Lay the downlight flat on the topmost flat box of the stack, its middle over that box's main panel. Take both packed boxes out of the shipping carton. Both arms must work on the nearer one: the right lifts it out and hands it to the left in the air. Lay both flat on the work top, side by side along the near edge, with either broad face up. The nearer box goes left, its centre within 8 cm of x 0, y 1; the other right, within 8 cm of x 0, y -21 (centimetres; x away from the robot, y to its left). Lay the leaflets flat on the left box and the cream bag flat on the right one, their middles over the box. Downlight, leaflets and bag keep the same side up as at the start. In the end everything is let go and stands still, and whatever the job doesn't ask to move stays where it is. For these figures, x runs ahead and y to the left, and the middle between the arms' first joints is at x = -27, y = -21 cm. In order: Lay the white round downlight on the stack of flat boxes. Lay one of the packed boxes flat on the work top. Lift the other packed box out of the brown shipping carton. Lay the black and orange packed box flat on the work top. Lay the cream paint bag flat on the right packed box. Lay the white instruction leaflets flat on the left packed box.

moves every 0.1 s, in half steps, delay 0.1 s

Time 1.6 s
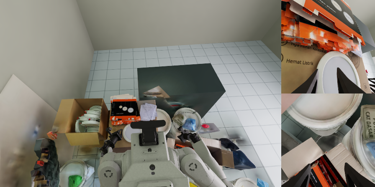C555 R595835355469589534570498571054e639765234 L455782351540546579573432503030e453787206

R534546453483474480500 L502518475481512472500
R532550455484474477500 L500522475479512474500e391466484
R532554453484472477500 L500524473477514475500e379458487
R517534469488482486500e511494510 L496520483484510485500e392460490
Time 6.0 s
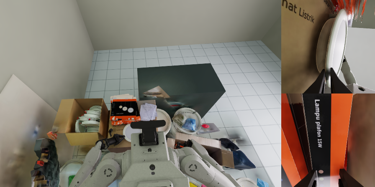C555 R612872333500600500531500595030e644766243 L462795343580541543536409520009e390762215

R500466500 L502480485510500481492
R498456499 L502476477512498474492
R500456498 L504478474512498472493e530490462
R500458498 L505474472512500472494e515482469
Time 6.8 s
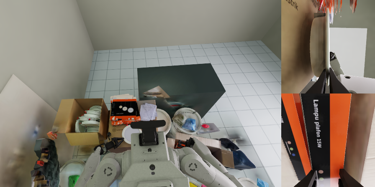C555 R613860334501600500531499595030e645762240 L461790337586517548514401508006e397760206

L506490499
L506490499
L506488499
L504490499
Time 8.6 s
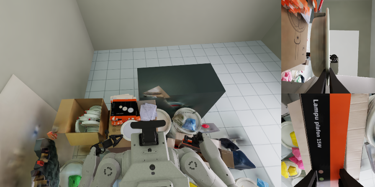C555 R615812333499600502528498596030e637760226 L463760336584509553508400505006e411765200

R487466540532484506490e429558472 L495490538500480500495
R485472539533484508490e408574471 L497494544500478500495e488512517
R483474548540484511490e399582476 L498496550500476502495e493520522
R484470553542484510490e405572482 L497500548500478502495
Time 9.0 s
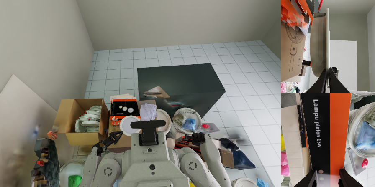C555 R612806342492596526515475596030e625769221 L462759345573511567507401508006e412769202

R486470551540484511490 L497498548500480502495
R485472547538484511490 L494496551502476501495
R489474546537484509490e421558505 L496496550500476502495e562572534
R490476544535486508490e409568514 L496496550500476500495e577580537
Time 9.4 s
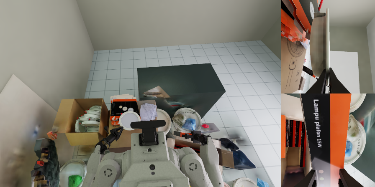C555 R610801349482588545506456589030e612778220 L462760353564513576507401510006e415776207

R484472551540486511490e409570523 L493488555504474499495
R482468554540484511490 L493490553504474499495
R487470547537484509490 L494494551502476501495e557558546
R491472546537484509490e453538526 L494496551502476501495e563558548
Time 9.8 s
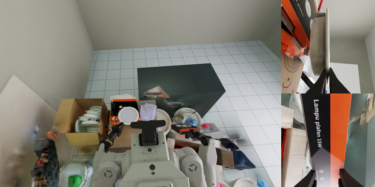C555 R606796359471572563499434575030e599788223 L462760363551512585506401511006e427788214

R488474544535484510490e447546534 L492492551502476500495
R483470549538486513490 L492494551502476500495
R481466550538484511490 L494496551500476502495
R485468547537482509490 L494496551500476500495
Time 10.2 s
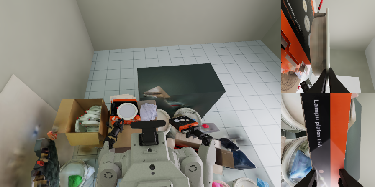C555 R604790368458551575495416554030e593794229 L461760374534512593504401512006e437797224

R485470547538482511490 L493496547502478500495
R483468549538482511490 L492500543502480500495
R479468547536482512490e514514533 L494510532498484500495
R478466545538482511490e526508529 L494516524498488500495
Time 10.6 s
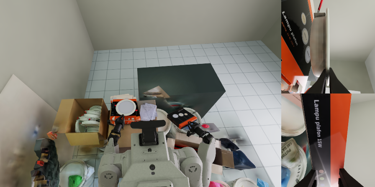C555 R602785376447531579496406534030e592798235 L460760380523512596502401512006e442802230

R460466529531480509490 L494520516499492502495
R440472517525478508490 L494524510
R425466506523478509490e521494501 L496522507
R421472497517480510490e538480486 L495520505498498500495e516500498
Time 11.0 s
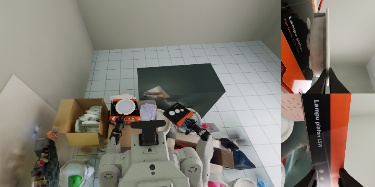C555 R591780380435513575497401514030e595798238 L459764383520512597502401512006e445803231

R427480487511480503490 L497520505e518502500
R459486492507488502490 L499514502
R452478496510488506490e535482493 L497514503499498502495
R434474492512484507490e549476492 L497514505499496502495
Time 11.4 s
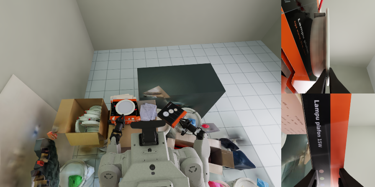C555 R578777378426507567498400508030e600796236 L459766383519513597502401513006e447803231

R422476486510480506490 L497518505
R450484490507488502490 L497518503
R452482487508486506490e544480502 L497512503
R435484479510476508490e565472506 L498510500
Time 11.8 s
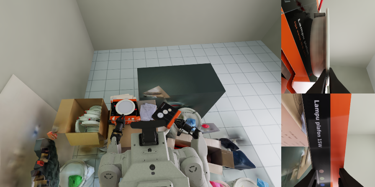C555 R566775375420503560499400503030e607792236 L459767384519513597502401512006e447803231

R439488478507476504490e575468510 L498508500
R451506467504470501490 L498508500
R456510457503466503490 L499508502
R458520449501460504490e636418534 L498506500
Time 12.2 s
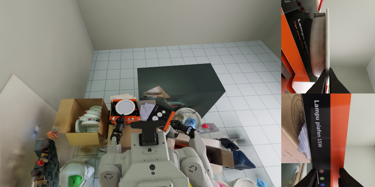C555 R557776369410500544500400500030e618787238 L459767384518513597502401512006e448803231

R459526444500456500490e658398556 L498506500
R455532435498450500490e666384578 L498504500
R449536426498442500490e671374606
R444540417498436500490e671364635
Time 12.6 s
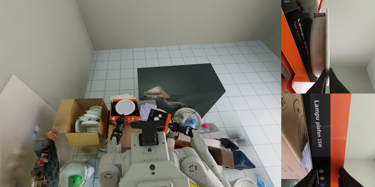C555 R552780363404501528499400500030e635777244 L459767384518513597502401512006e448803231

R442542409499432502490e665360659
R445552413498434500490e638380659
R451558417498438500490e615400655
R465550433498450500490e599404640
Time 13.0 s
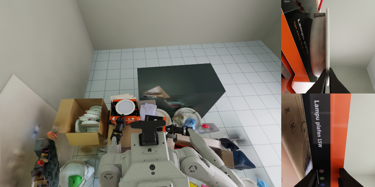C555 R544784355400500508500400500030e648767256 L459767384518513597502401512006e448803231

R480554451500464498490e575422619
R490552467500476500490e555438598
R496546484500486500490e537456575
R502524501501494498490e526466553
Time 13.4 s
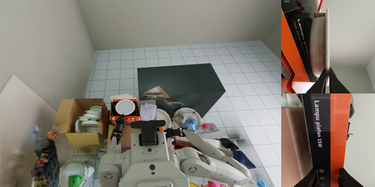C555 R540795347400501491499400502030e657759269 L459767384518513597502401513006e448803231

R501504512
R499496513501502506490
R497506505e509486529
R495508503e513478536
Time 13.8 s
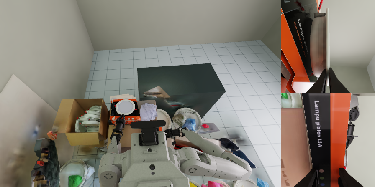C555 R539797347400500492500400502030e660756276 L459767384518513597502401513006e448803231

R500506506
R503504514
R500506506e505490521
R499502502500502502540e507486521 L500502500498500500517
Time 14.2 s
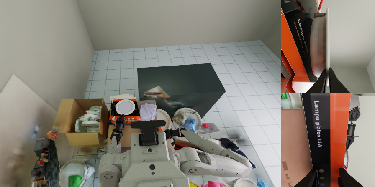C555 R539798349400499492501400501030e661754279 L459767384518513597502401513006e448803231

R503498505502500500540 L500500500498500500517
R505498505502500500529 L500498500500500500514
R502504500500500498509 L502492500
R500504500 L502496500
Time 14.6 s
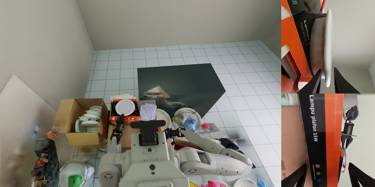C555 R540797349400499492501400500068e662752281 L459769384518515597503401515021e448803230

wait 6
R530500503 L499500488
R561500505 L496500476
R561506504 L497500478
R558512508493506489500 L495506472
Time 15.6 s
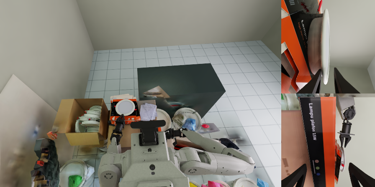C555 R549798350400500492500400502068e665743284 L458768380517514597502401514021e447801226

R553508505486514487500e531400534 L497502470500504500500
R552510502481518482500e532372546 L499500461500512500540
R554514503477520475500e528356561 L502506456496518501540
R555514505473524474500e519348569 L501506454496522501540
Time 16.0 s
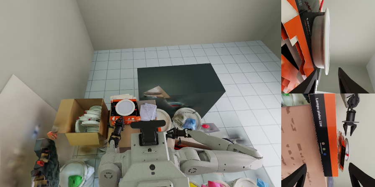C555 R556800350400508502492401514068e669726290 L457767374525514596503401514060e444796219

R560510510472526470500e511342576 L505500453498524500530
R565512513469530468500e500336582 L505502453499524502518e469464458
R568520502465532465500e492334584 L505504453499524502507e476464461
R572524499462534464500e483342580 L503502456498522500500
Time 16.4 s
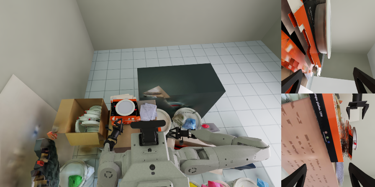C555 R563800353403519513485404525068e670710297 L458767366539514591505401513083e437790212

R574522500462534462500e476350576 L503502456498522500500
R572524501462534462500e473364566 L503502454498524500500
R569526497464534464500e471380557 L505504453498524500500e495474472
R563530488465532465467e472404546 L505504453498524500500e500478475
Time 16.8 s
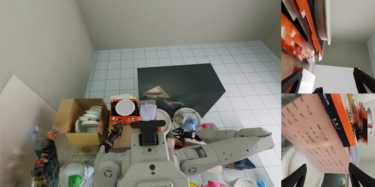C555 R572804353411538524477415548068e668692306 L458766357554514583508401512084e432783206

R551530481469528468467e476428535 L502500456500522498500
R535530475475522475480 L502502456498522500500
R525532475478520479500 L502506456497522503500
R525538469476522479500 L503506454498524500500
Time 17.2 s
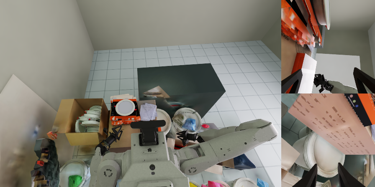C555 R582812349427562530473434570034e664681312 L459765347567513573509401510084e427776201

R524540465476522479500 L503502454498524500500e439444478
R524538465476522479500 L500506473498514500500e445454485
R523538468476522479500 L503508487497506503500
R522538466476520479500 L501508498
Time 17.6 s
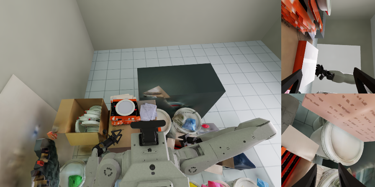C555 R586819343441575529477449583034e664680313 L459766342573514567510401510084e420770198

R523540468476522479500
R523540468476522479500 Le482488500
R520540466477522481500 Le477486499
R519538469477522481500
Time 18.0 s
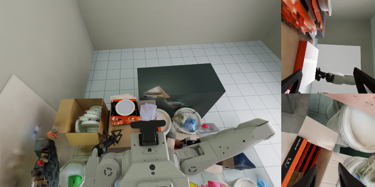C555 R592827335457588522484468594034e665683312 L459765343573514567510401509084e419769198

R521538468476522479500
R520540466476522479500
R518542467477524481500
R518550467477524481500
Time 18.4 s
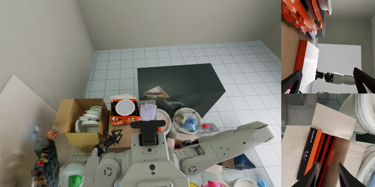C555 R597835329474596512496487599034e667691309 L459766343573514567511401510084e417768198

R520556466477524481500
R519562470479522481500
R516558471482518484500e516592430
R511550477485516487500e512584431
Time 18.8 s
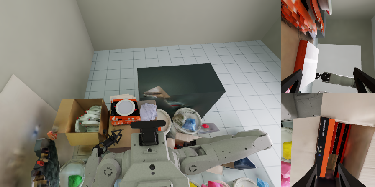C555 R601846323488599499509502600034e670704302 L459766343573514567510401510084e417768198

R502528493494510493500
R504522499497508495500
R510522500496506493500 Le490494500
R508522498494508493500 Le490494500
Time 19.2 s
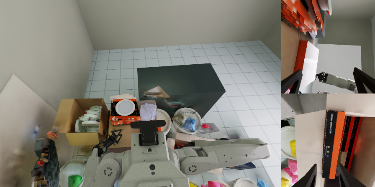C555 R603851321493600494515507599034e671715293 L459765343572514568510401509084e417768198

R502522493495508495500
R503516495495506495500
R505516497497504495500
R504514499497504497500
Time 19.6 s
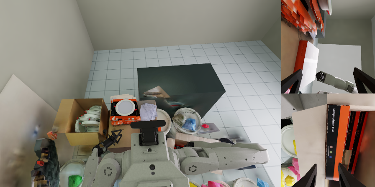C555 R603855317496599489520512597034e670722288 L459766343573514567510401510084e416767198

R505514503499504496500
R505510505499504496500
R503506505
R501502506
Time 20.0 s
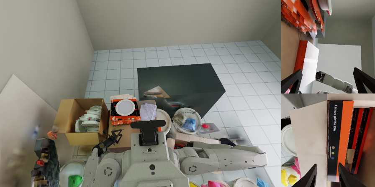C555 R603857317496599488522513597034e670724286 L459766343573514567511401510084e416767198

R501500506
R503498505
R503498505
R501500504
hold
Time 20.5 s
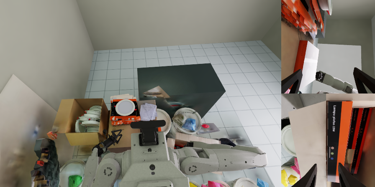C555 R604857317497599488522512597034e670725286 L459766343573514567511401510084e416767198

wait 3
Le498500500
L502498501501502498500e495500503
L509496504e491502506
L516494504501504496500e486504512
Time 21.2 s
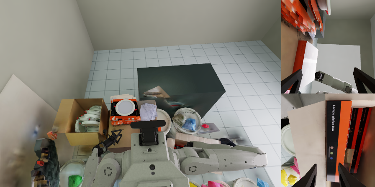C555 R604857318497599488522512597034e670725286 L460765343573513567509401509084e415767199

L518490508502504493500e483506515
L523486511504504493500e480508519
L526484512506506492500e477510522
L530482511506508490500e473510525
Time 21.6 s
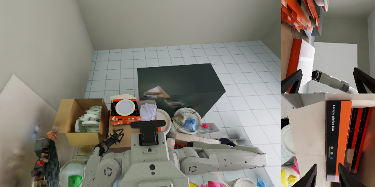C555 R604857318497599488522512597034e670725285 L465763345576507565504400507084e411768202

L532482513506508490500e470510530
L536480512506508490500e466510531
L539478509505508488500e465508533
L541478508505508488500e462508536
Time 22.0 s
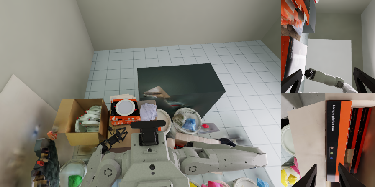C555 R604857318497599488522512597034e670725285 L471760346579500561497400504084e406770207

L543478508505510488500e459508541
L543478506505510488500e456508546
L543478506505510488500e454506548
L544480502505510488500e454502548
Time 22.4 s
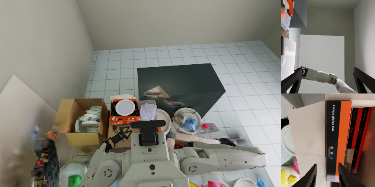C555 R604857318497599488522512597034e670725285 L481755347582489556486401501084e397771216

L543480500505510488500e453500553
L543484498503510489500e451498553
L540488496501510489500e450494556
L540490494502510491500e448490558
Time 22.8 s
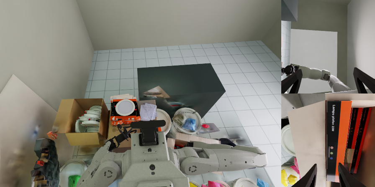C555 R604857318497599488522512597034e670725285 L490752346584480551477403501084e389770225

L537492491500510492500e448486558
L534494489500510494500e449484560
L532498488500508494500e450480558
L528502487499508494500e451476560
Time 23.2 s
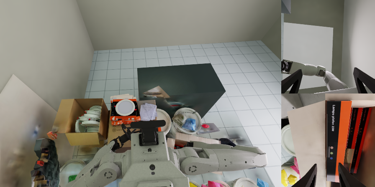C555 R604857318497599488522512597034e670725285 L497751343585475546470405503084e379767236

L523506486499508496500e450470558
L519510485498506499500e450464558
L515512484498504499500e452460555
L510516483498504500500e455456552
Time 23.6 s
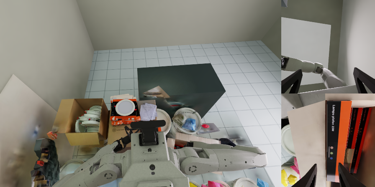C555 R604857318497599488522512597034e670725285 L501753340586473544467406506084e372762245

L504520484497504503500e457454552
L499522486e459450549
L494522485497500505500e460446547
L490526486498498507500e462442545
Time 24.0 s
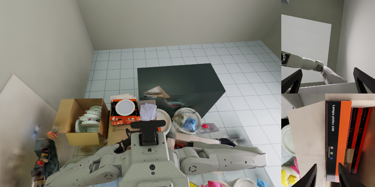C555 R604857318497599488522512597034e670725285 L501758336586476545468406510084e363752255

L484526485498498507500e465440542
L480526486498498507500e468438537
L475528490498496509500e471436534
L469528491499494511500e473434531
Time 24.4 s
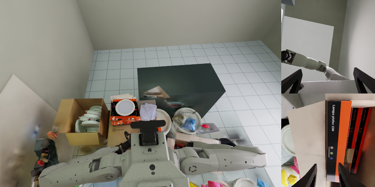C555 R604857318497599488522512597034e670725285 L497763333586480548472405511084e358740261

L465526492500492510500e476432527
L461526491500492510500e479430524
L459524494501492512500e482432519
L456520497501492514500e483430515
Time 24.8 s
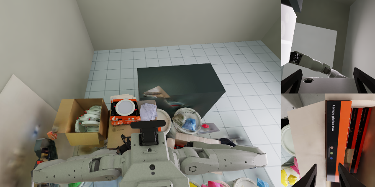C555 R604857318497599488522512597034e670725285 L490768330584486553477403510084e354728265

L453518495501492512500e486430512
L451518494501492512500e490432509
L450514498503490514500e493436506
L450512498503490514500e495438503
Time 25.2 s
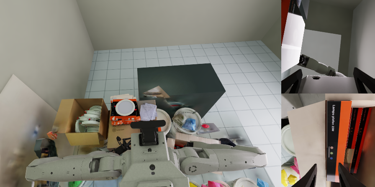C555 R604857318497599488522512597034e670725285 L482771329581491558483402508084e352717267

L453514493503490512500e496442501
L454508497505490511500e498446499
L453508495503490512500e499448496
L455508493501492512500e501448496
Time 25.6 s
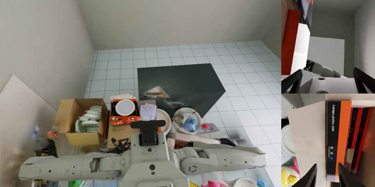C555 R604857318497599488522512597034e670725285 L473774326577496563489401507084e351707267

L457500500505492511500e501452496
L463500499504492509500e503460495
L466502496504492507500e502466493
L468500498504492507500e502470493
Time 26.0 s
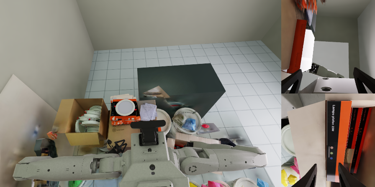C555 R604857318497599488522512597034e670725285 L466773326574498567495400503084e352698266

L471502499502494508500e503472495
L477500499501496506500e503474495
L481500499503496503500e503482495
L485500499e501488496
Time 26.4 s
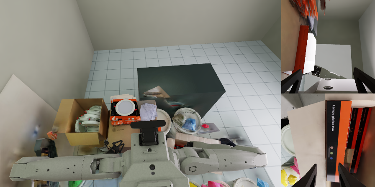C555 R604857318497599488522512597034e670725285 L461774325571500570498400502084e352694265

L490500502501498504500e501490498
L496500501e502492500
hold
hold
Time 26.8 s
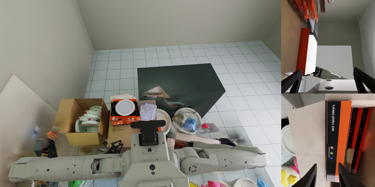C555 R604857318497599488522512597034e670727284 L460774325571500571500400501084e352693264

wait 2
R503526503
R503552505
R498554507
R490538500
